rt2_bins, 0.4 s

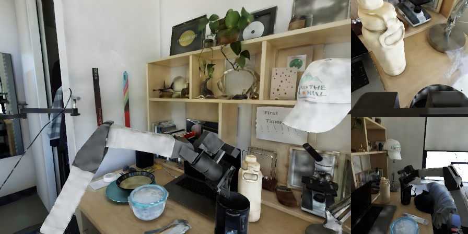R 499 -256 166, 73 -27 -63, -35 -94 0, 8. Camera 9 -559 517, 65 75 -13, 76 -65 -1

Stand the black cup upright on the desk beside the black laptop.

0 131 151 204 118 112 135 255
